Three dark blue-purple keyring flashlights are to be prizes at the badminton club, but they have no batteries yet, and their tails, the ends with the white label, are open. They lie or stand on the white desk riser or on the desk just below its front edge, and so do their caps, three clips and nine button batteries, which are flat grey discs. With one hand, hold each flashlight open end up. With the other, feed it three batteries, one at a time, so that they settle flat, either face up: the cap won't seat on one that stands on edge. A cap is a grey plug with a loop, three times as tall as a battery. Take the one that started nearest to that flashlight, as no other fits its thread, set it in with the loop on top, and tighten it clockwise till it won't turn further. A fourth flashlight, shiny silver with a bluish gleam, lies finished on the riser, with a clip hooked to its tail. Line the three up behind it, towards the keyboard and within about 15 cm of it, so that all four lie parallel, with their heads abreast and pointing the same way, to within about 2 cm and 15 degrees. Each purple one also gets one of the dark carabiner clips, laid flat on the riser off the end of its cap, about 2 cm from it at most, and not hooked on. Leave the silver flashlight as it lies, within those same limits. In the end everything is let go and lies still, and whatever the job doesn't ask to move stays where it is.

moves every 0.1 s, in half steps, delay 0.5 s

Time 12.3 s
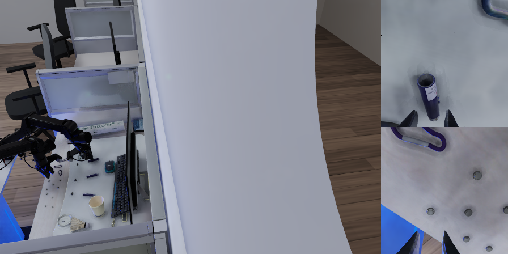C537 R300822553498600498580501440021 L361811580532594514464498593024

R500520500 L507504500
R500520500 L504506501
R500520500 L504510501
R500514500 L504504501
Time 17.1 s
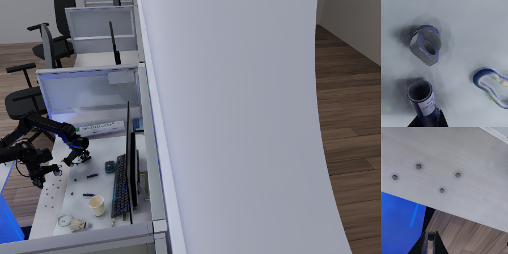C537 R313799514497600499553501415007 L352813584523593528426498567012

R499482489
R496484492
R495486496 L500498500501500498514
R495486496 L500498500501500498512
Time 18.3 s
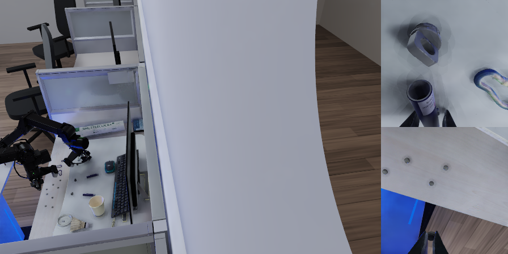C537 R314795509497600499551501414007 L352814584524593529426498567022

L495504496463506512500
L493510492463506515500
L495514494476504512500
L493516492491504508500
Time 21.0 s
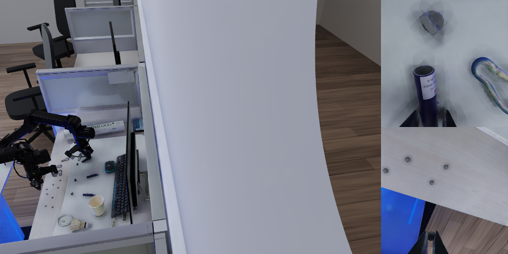C537 R314795509497600499551501414007 L352813584515599494426515566022

L500500500500500500478
L500500500500500500478
L500498500500500500490
L500500500500500500490
L500500500500500500490
L500486500
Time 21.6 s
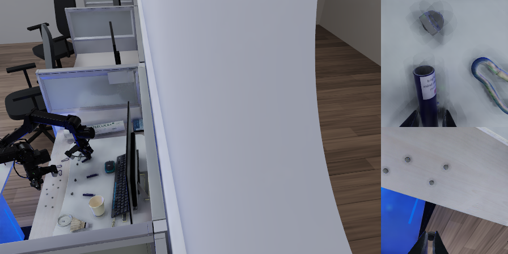C537 R314795509497600499551501414007 L352814584514599494426515566011

L500474500
L495460494494488495490
L490452487486478489490
L488456476479470481490
L490462467475468476490
L489476461474466478490
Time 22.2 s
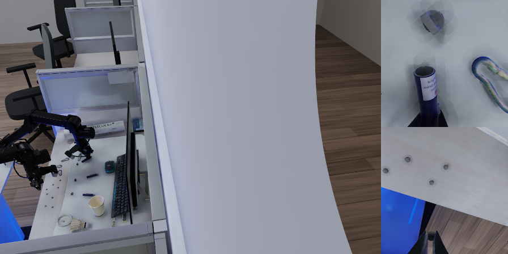C537 R314795509497600499551501414007 L353812584515599494426515566011

R500498500 L489484461473466479490
L489484461471466478490
L492484461470468477490
R500498503 L492482461469468478490
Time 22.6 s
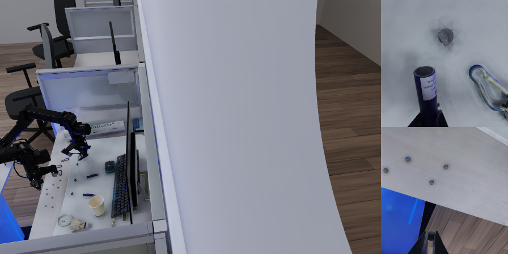C537 R314795509497600499551501414007 L348807581522597487419525552011

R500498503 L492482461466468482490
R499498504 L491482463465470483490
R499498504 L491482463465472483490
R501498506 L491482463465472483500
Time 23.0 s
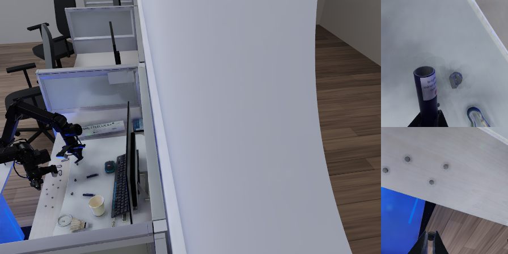C537 R313795509497600499551501414007 L343807575535591479413540530011

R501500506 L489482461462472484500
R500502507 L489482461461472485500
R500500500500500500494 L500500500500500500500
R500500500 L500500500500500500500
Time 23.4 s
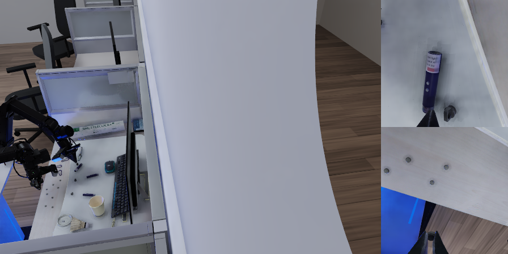C537 R314794509497600500552501414007 L339807569546583470414550505000

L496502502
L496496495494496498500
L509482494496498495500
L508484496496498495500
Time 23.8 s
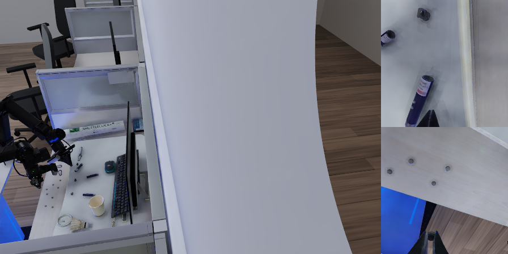C537 R314794510498600500552501414007 L336807564554576463416553488000

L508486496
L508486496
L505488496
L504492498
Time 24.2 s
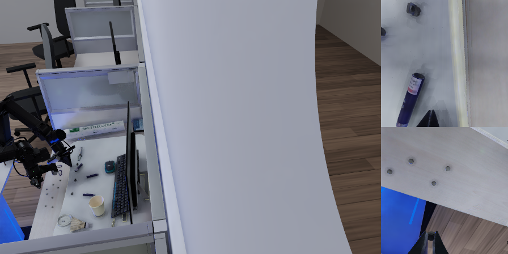C537 R314794510498600500552501414007 L335810565553577464415552487000

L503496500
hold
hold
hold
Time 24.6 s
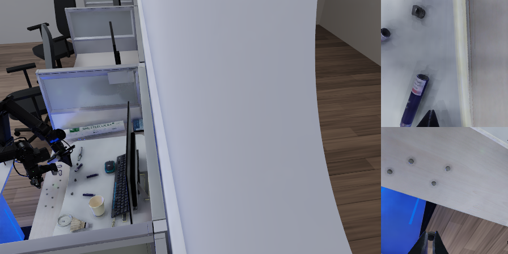C537 R314794510498600500552501414007 L335809564554576464416553486000

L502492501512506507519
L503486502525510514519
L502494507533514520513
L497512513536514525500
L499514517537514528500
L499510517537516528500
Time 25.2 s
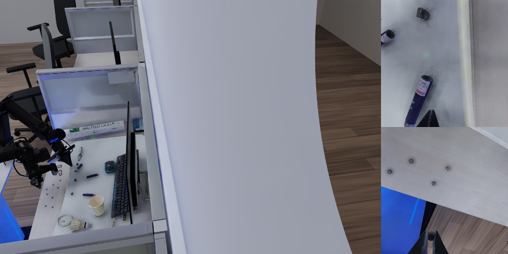C537 R314794510498600500552501414007 L336806564554576464416553487006

L499510517534516528500
L497512518532518530500
L491516516523512523500
L489516514520512520500
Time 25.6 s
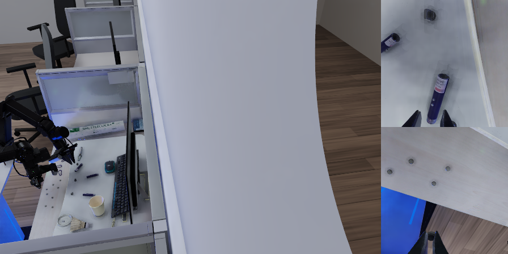C537 R314794510498600500552501414007 L340803564543587475411545503019

L497510513521512521500
L497510513521512521500
L492518514522514524500
L493520515523514525500
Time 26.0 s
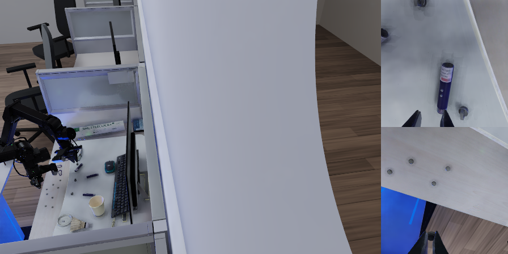C537 R314794510498600500552501414007 L342802565529595487407531518019

L492520514522512524500
L482518514515508519500
L479514511510506513500
L488506509505504506500
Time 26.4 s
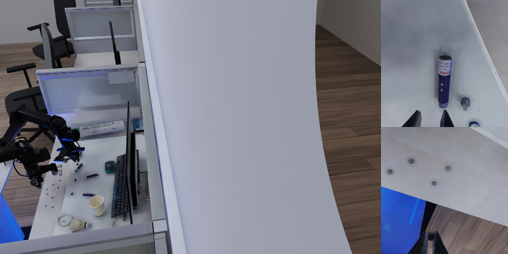C537 R314794510498600500552501414007 L344802566520598494406520527019

L492506507505502504500
L491508506505502504500
L492506507
L498498503
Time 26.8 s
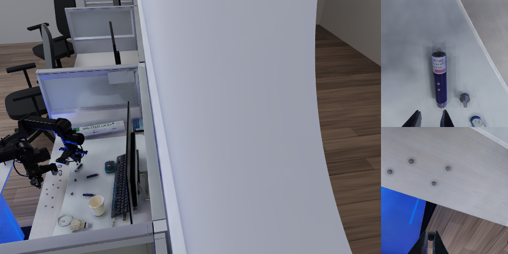C537 R314794510498600500552501414007 L344804567511599501406510532019

L498496503
L496498502
hold
hold
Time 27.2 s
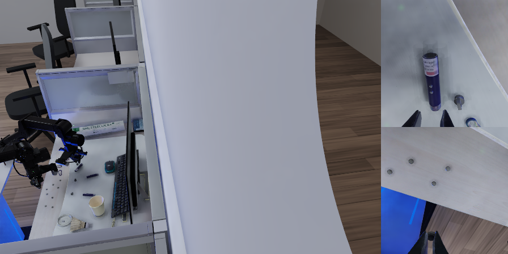C537 R314794510498600500552501414007 L344806567509600503406508533019

hold
hold
hold
hold
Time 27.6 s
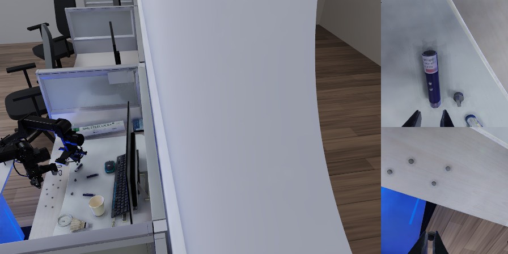C537 R314794510498600500552501414007 L343805568510599503406508534019

L506514502
L511526506498502499500
L515528507
L516522505496502495500
L513512503496500495500
L508510499
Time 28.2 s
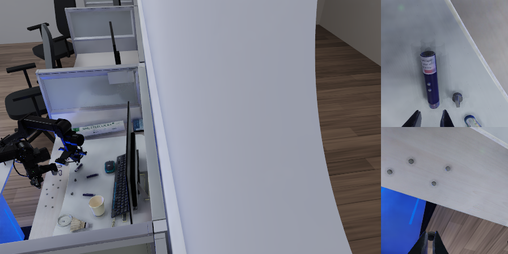C537 R314794510498600500552501414007 L343806568509600503406507534019

L505512496
L504514498
L504512498
L504510498
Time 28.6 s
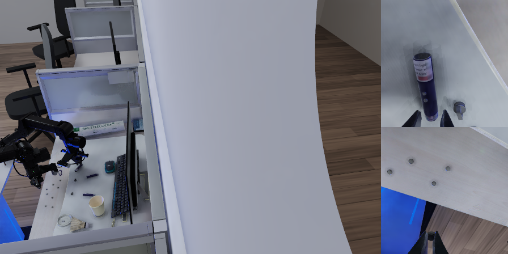C537 R314794510498600500552501414007 L345811569510599503407508535019

L506508499
L506506499
L504504498
L504504498
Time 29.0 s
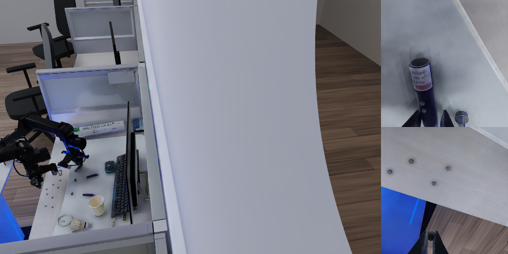C537 R314794510498600500552501414007 L345813569510599503407509535019

L504504498
L504504498
L504504498
L503504500
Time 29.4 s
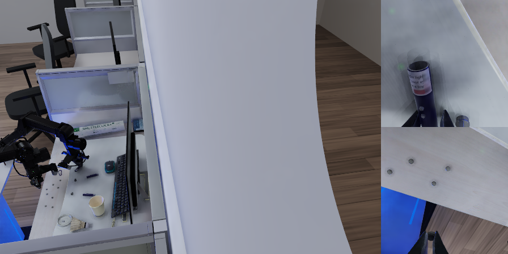C537 R314794510498600500552501414007 L345814569511599503407509535019

hold
hold
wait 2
L500500500
hold
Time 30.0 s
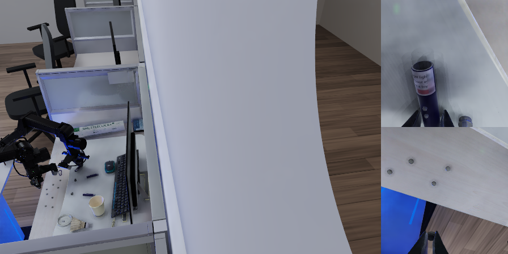C537 R314794510498600500552501414007 L345814569512599502407510535019

L500498500500500500481
L500498500502500501481
L500498500502500501490
L497500500502500501490
L497498500500500500490
L499486502
L499476502
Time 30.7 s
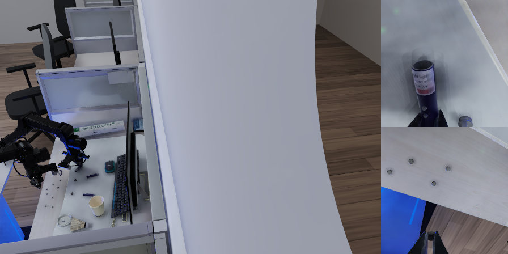C537 R314794510498600500552501414007 L345814569512599502407510535011

L497460498492490491490
L495456494485480483490
L497452485475474476490
L500452477472472471490
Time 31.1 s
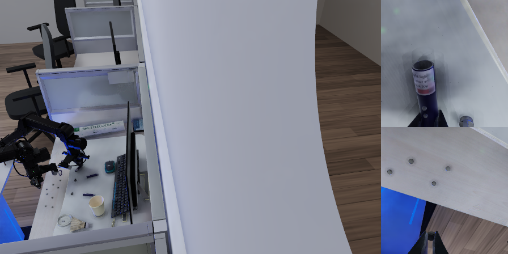C537 R314794510498600500552501414007 L345813569511599502407510535011

L496466472469472471490
L493474467469472471490
R499500502 L494478462468472473490
R500500503 L494480462465472473490
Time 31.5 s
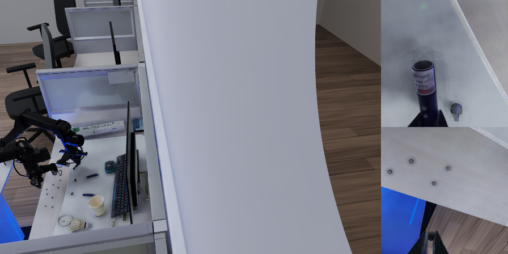C537 R314794510498600500552501414007 L343807568518598497405518525011

R500498503 L492482464464474475490
L492480464463474476490
R500498503 L492480461463476476490
R499498504 L491480463460476477490
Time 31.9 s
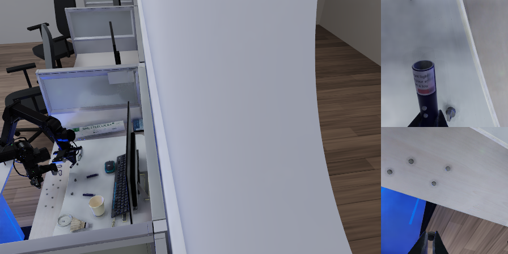C537 R314794510498600500552501414007 L339804564533593485406534504011

R499498504 L491478463460476477490
R501498506 L492476464459478478490
R501498506 L492476464457480480490
R500498507 L491478466456480479490
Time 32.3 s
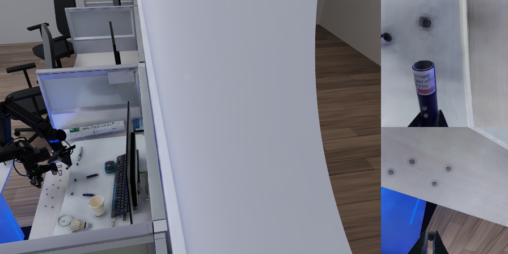C537 R314793511498600500552501414007 L334804559547584474412543482011

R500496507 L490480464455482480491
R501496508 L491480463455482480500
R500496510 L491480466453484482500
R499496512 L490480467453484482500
